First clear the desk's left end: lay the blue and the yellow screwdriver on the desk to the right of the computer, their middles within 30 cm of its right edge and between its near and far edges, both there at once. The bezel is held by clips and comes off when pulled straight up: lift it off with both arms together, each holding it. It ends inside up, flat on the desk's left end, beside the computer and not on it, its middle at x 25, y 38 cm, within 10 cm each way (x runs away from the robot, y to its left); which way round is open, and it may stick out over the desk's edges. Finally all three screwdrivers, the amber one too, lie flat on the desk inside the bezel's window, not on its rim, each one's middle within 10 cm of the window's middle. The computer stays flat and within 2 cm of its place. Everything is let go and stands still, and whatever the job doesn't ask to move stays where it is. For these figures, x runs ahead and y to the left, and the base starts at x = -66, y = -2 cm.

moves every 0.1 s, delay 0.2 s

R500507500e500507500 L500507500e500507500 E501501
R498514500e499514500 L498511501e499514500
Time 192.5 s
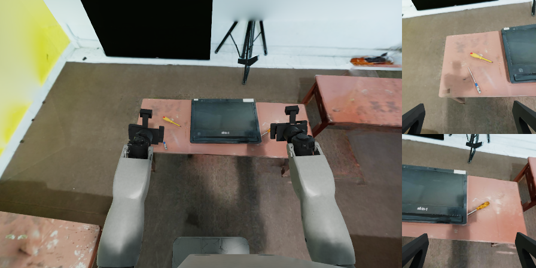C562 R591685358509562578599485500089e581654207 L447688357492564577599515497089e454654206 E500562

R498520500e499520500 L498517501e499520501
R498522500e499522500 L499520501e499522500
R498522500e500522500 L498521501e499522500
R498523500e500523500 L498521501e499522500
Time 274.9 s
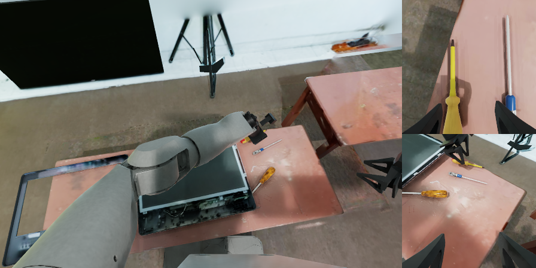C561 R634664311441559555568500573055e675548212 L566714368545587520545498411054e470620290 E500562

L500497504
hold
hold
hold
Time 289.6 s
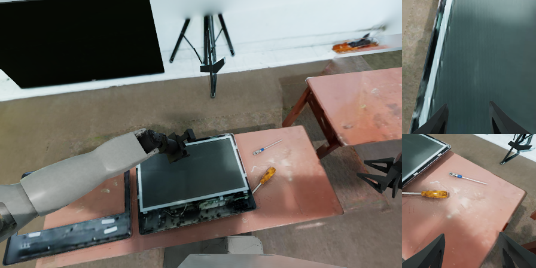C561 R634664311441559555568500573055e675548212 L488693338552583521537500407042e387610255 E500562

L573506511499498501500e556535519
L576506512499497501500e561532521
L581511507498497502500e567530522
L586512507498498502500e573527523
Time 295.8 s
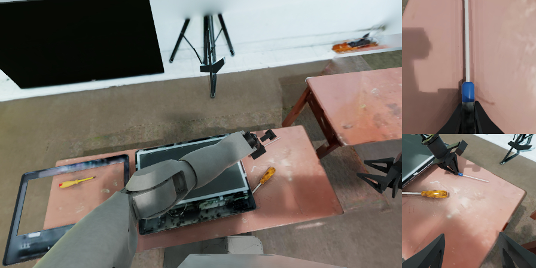C561 R634664311441559555568500573055e675548212 L568725354545586524546500411013e468631277 E500562

L502491499
L504479499
L505462501
L503451503
L489441503
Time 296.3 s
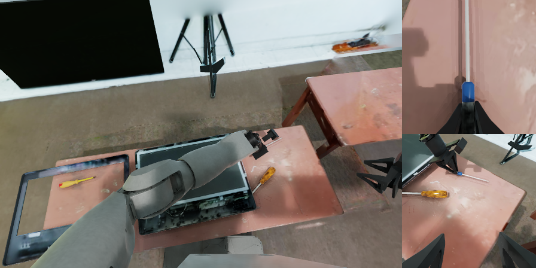C561 R634664311441559555568500573055e675548212 L569720352544587523546500411013e465631278 E500562

L476437502502500499490
L446459493502502498490
L423484486502502499490
L403499478501502499490e403488481
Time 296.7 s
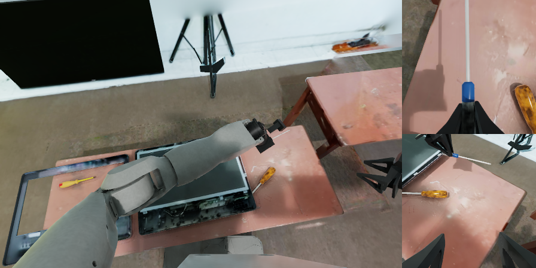C561 R634664311441559555568500573055e675548212 L565693351548585523544500410013e449629279 E500562

L392500472500503499490e393481474
L385500463500504498490e387474465
L377497457500504497490e382466457
L366498452500505497490e378458448
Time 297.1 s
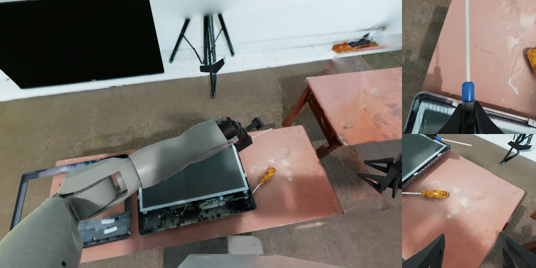C561 R634664311441559555568500573055e675548212 L543693349547585524544501410013e430627276 E500562

L356498448500505497490e375449440
R493505501500495498500 L343499443499505498490e373440431
R487510501500490495500 L340499442499505499490e377435426
R489508501500493497500 L356499445499505499490e393439431
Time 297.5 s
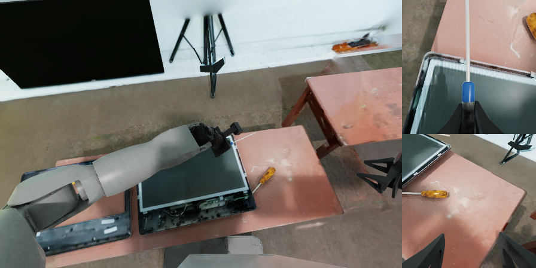C561 R634665310441559555568499574055e675548213 L523692343550583523541501409013e409621269 E500562

R484509504501490497500 L355498443499505499490e398435428
R489507503500492497500 L372499447499505500490e413441435
R486509505500489496500 L368500445499505500490e418437432
R489506503500492497500 L387500452499504501490e432444441
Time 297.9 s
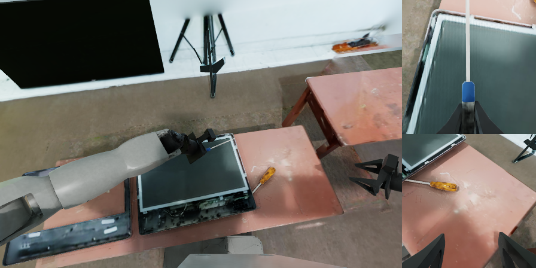C561 R629669309438563546557496582055e675551215 L499692337552583522539500408013e391612259 E500562

R482511504501488495500 L383501450499504501490e437440440
R487508503501492497500 L404501458499504501490e451450451
R481510504500488495500 L398502457499504502490e454448450
R487508503500491497500 L422503466499503502490e467460462
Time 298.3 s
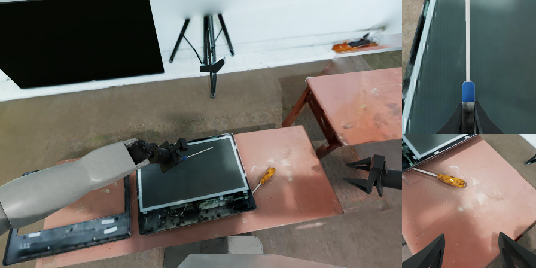C561 R624672309436567537544493590055e675555217 L475693327553582520536500407013e376601247 E500562

R482510506501487495500 L416506464498502503490e470458462
R476515505501482493500 L412507463498502503490e474458463
R470518506500479491500 L409508464499502503490e478459465
R466517508501479492500 L410509464499502503490
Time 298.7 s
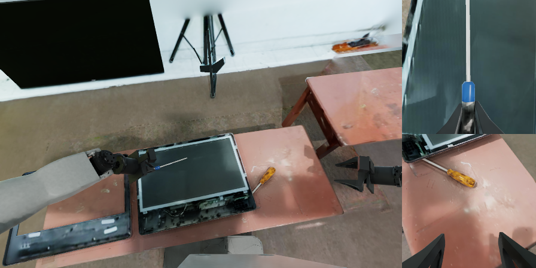C561 R617678309437574522522490597055e673562222 L444692314553583517531500405013e364584233 E500562

R468517507501478492500 L410511464498502503490
R468518507500479492500 L416508466498502502490
R468518508501479491500 L418508466498502503490
R468517508501479492500 L418509465498502503490
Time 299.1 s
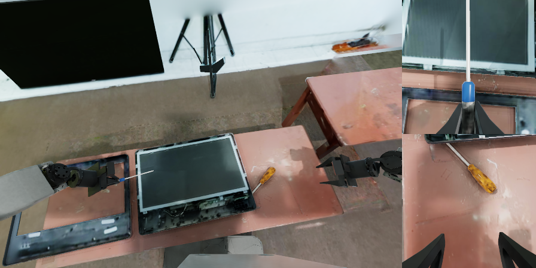C561 R607684310441581505493489599055e671571229 L414693305552584516528501404013e358572223 E500562

R468516507501478492500 L421509466498502502490
R468517508501478492500 L423508468498502502490
R467518506500479492500e479534526 L428508470498502502490
R467518507500479492500e477534526 L434509472
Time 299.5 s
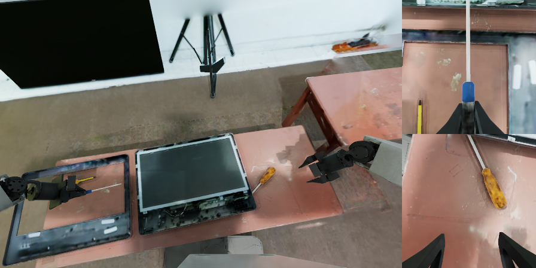C561 R596691312454588489462491592055e665583239 L384695294552585513524501403013e356564218 E500562

R461525504500481493500 L446522476499501502490
R458531503500482493500 L457534478
R458531505500488497500 L480544485
R460528507500494499500 L496550489
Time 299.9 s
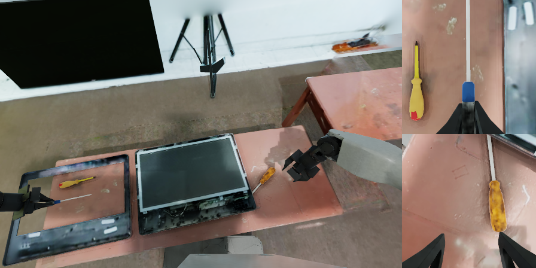C561 R584700314471593478437498577055e657595250 L356698285548587513522502403013e356565218 E500562

R471524505 L507544494
R478521505 L508537495
R489512502 L504527495e510528500
R496505501 L499522494e508523498
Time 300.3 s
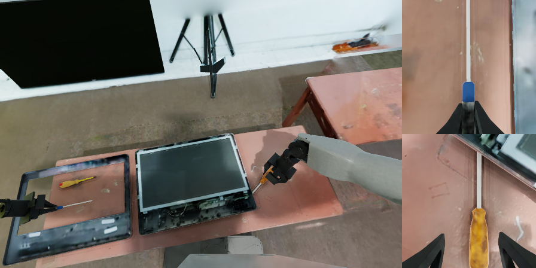C561 R570711315475594475430500571055e647605257 L354714283549586512522501402013e360579222 E500562

R501502500 L497519489
R501502500 L499518486497501500490
R501501500 L503513491
L504511496
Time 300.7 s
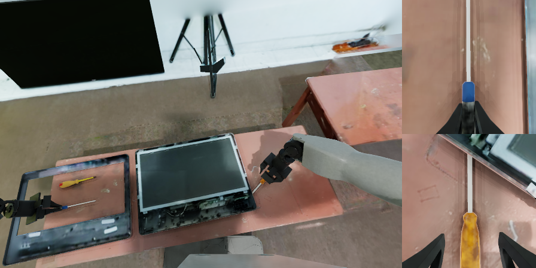C561 R568712316475594476430500571055e644607259 L353721283549586512522501402013e362586222 E500562

R501502500 L502507496
R502502500 L500504496
L500503496
L500503496
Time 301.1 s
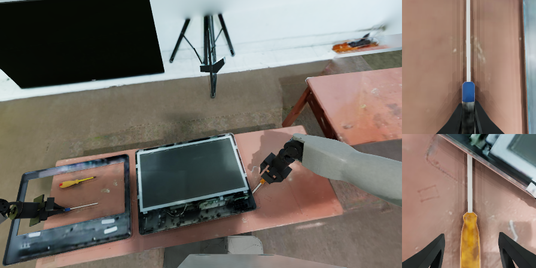C561 R568712316475594476430500571055e644607259 L354723283550586511521500402013e364589223 E500562

L500502496
L500502497
L500502497
L501502498
L500502498
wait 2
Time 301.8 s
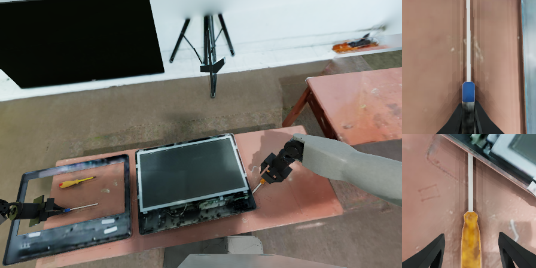C561 R568712316475594476430500571055e644607259 L354724282550586511521500402013e364589223 E500562

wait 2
R503510502500499500500 L500501500500500500520
R506519503 L500501500500500500520
R505521502 L500485500500500500517
R499519499 L500469500
R497515499 L497450501
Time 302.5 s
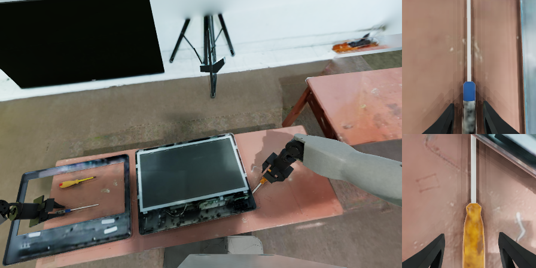C561 R572716317476594476430500571055e643608259 L355723282550586511521500402030e363587222 E500562

R496512500 L495441504501498501500
R497509500 L508439514502494497524
R498508499 L521440521503491493524
R498507500 L537449530505490489513
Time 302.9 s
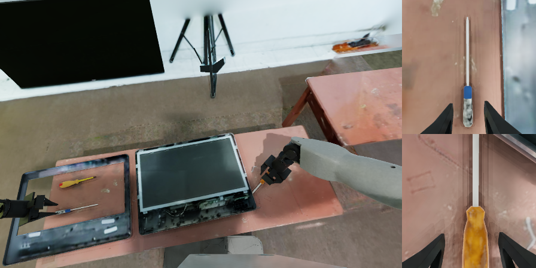C561 R571722317476594476430500571055e641610259 L356706282551585512523500403037e358573219 E500562

R498506500 L546460535505489487500
R497504500 L546466535505490487500
R497502499 L542467536506490489500
R497501499 L534469535506491491500
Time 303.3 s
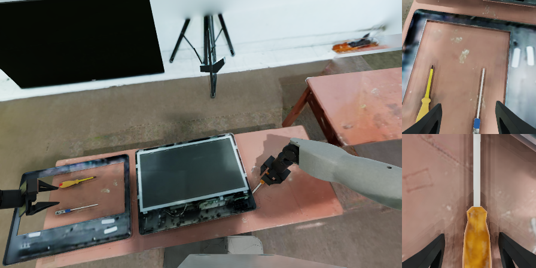C561 R572724317476594476430500571055e640611260 L373686293562574526539499408054e355559216 E500562

R498501500 L528471530505492492500
R498501500 L522477525504494494500
R498501500 L517481521503495495500
R498501500 L510487515502497497500
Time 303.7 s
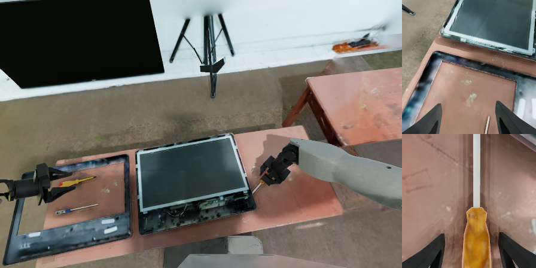C561 R572724317476594476430500571055e640611260 L385677303567565537549499413054e355557216 E500562

L503492510
L499496507
L498496507
L499496507
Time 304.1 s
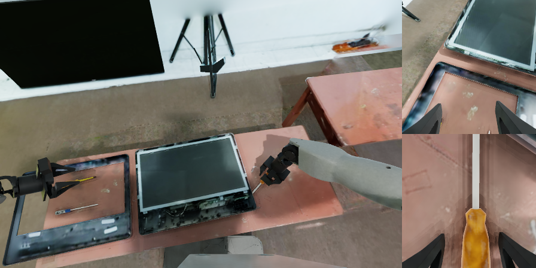C561 R571724317476594476430500571055e640611260 L388674306568562540552498414054e355556216 E500562

L499497505
L499499503
hold
hold
